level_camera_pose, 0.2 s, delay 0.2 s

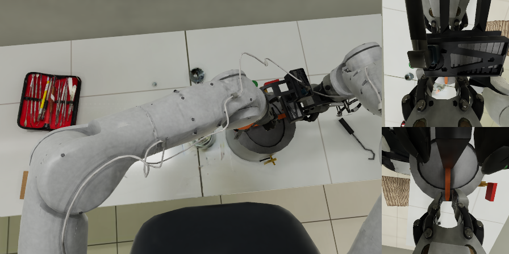R 277 826 258, -48 86 -15, -31 0 95, 23. L 211 759 241, 53 83 17, 29 0 -96, 39. Camera 993, 0 97 26, 100 0 0
R569706315452586485469500595023 L553690310553583517529500404039

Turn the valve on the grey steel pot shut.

R574702318451586488475499597024 L546683308552584516529500404040
